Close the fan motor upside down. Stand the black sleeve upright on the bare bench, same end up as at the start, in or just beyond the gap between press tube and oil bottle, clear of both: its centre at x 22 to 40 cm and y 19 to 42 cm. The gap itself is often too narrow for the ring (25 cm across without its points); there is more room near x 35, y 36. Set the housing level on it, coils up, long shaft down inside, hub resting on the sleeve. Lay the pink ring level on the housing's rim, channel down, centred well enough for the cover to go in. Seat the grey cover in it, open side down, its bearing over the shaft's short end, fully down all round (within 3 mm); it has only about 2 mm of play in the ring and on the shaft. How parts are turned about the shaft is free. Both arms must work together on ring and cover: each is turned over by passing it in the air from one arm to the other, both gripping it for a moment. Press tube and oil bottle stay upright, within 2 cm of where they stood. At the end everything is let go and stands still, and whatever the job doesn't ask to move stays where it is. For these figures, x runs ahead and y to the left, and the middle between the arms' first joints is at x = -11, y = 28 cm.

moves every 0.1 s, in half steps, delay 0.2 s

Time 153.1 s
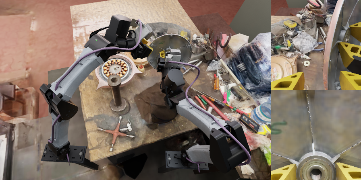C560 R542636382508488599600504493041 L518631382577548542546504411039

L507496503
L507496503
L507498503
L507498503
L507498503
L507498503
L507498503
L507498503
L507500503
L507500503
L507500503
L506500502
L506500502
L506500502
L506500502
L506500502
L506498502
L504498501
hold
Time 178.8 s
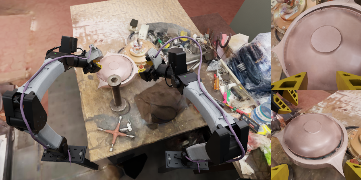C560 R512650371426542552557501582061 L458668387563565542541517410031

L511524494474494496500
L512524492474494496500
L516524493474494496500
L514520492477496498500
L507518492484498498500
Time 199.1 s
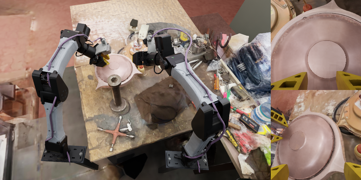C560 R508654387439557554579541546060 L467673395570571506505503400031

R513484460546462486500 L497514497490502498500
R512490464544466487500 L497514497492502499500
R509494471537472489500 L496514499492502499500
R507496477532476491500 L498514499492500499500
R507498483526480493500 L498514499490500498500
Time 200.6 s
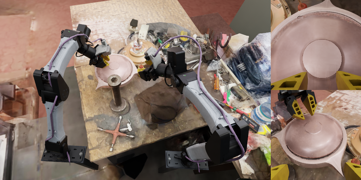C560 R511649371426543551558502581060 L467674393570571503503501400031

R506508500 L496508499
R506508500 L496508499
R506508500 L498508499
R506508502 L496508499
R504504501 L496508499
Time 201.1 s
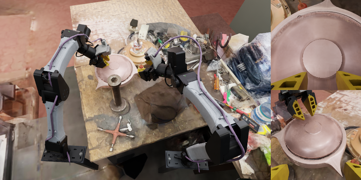C560 R511649371426543552558501582060 L467674394570571503503501400031

L498508499
L496508499
L498508499
L498508499
L498508499
L496508499
L496508499
L498508499
L496508499
L496508499
L498508499
L498508499
L496508499
L498508499
L498508499
L494516498
L493522497
L493522497
L493522497
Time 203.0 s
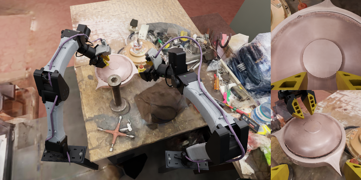C560 R512650371426543551557501582060 L467674393570571502503501400031

L494518500
L494518498
L496514499
L496510499
L496508499
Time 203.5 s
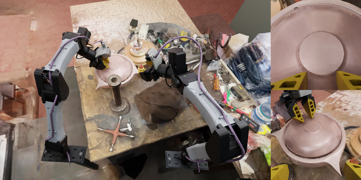C560 R512650371426543551557501582060 L466678393570571501503498400031

L495510496
L495510496
L496510494
L496510494
L496510494
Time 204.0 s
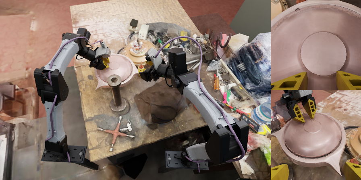C560 R512650371426543551557501582060 L466679394572569501503499400031

L496510494
L496510494
L494510493
L496510494
L496510494
L496510494
L496510494
L496510494
L496510494
L496510494
L496510494
L496510494
L496510494
L496510494
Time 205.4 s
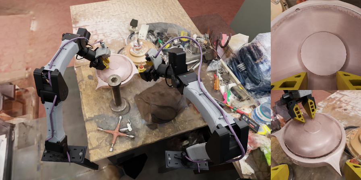C560 R512650371426543551557501582060 L466679394572569502503500400031

L495510496
L495510496
L496510494
L496510494
L496510494
L498510495
L498510493
L498510493
L498510493
L500512494496500505500
L501512492496500505500
L501512492496498505500
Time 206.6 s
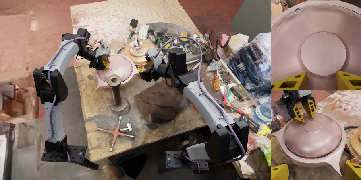C560 R512650371426543551557501582060 L466679394572569502503500400031

L503512493496498505500
L504512491494500504500
L506512491494500504500
L508512490493500506500
L508512490493500506500
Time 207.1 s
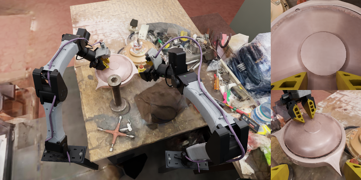C560 R512650371426542551557501582060 L466679394572569503503502400031

L511512489493500506500
L511512489494498504500
L509508493495498502500
L508504497
L506500500
L506502500
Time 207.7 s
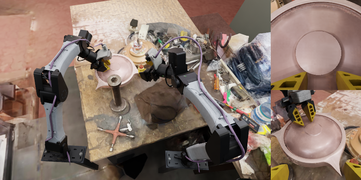C560 R512650371426543551557501582060 L467681392571570501502500400031

L507502498
L507502498
L507502498
L507502498
L507502498
L500500500500500500500
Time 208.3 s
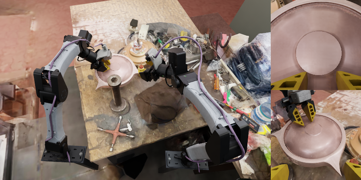C560 R512650371426542551557501582060 L467681392571570502502500400031

L500500500
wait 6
L495488496
L490476492
L482460486500494500540
L475444482500488500540
L469430479503480499540
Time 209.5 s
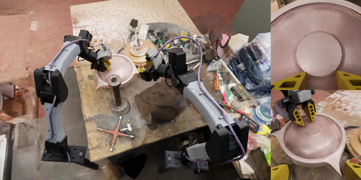C560 R512650371426542551557501582060 L468681392571570501503499400040

L462418476503472497523
L458420477504466495514
L456426481507462494500
L460438487507464494500
L463444490507466492500
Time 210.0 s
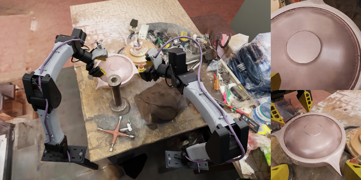C560 R512650371426542551557501582060 L463672384570571507514496401093

L470454499507472492500
L475462503507476494500
L485468511509484495500
L488474515508488497500
L490478515508492497500
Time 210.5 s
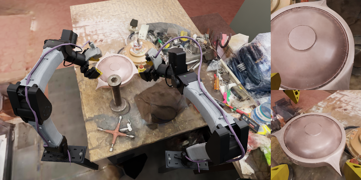C560 R512650371426542551557501582060 L458665379569570518529495404093

L490478513508494497500
L490478513508494497500
L491478512508494497500
L491478512510496497500
L491478512510496497500
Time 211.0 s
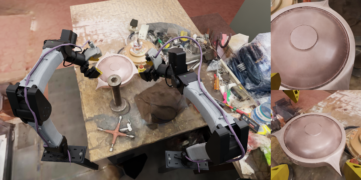C560 R512650371426542551557501582060 L458665380569570519531495405093

L491478512510496497500
L491478512510496497500
L491478512510496497500
L491478512510496497500
L492480510508496497500
L495484507505498498500
L499490504
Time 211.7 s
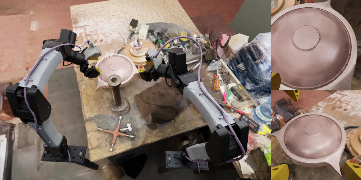C560 R512650371426542551557501582060 L457664381569570521532497405093

L501494503
L501494503
L501494503
L501494503
L501494503
L501494503
L501494503
L501494503
L500496500
hold
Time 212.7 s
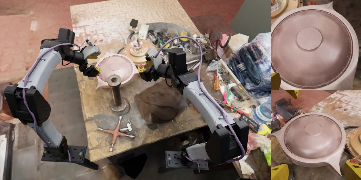C560 R512650371426542551557501582060 L457663381569569523533498406093

hold
hold
hold
hold
hold
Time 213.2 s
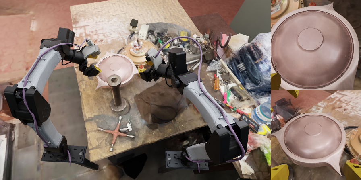C560 R512650371426542551557501582060 L457662381569569523533499406093

hold
hold
hold
hold
hold
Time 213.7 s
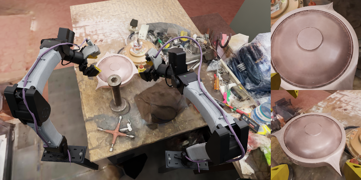C560 R512650371426542551557501582060 L457663381569569523533498406093

hold
hold
hold
hold
hold
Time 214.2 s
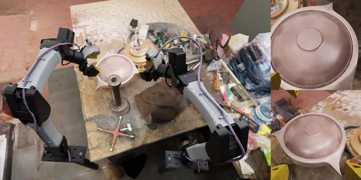C560 R512650371426542551557501582060 L457662381569569523533498406093

done
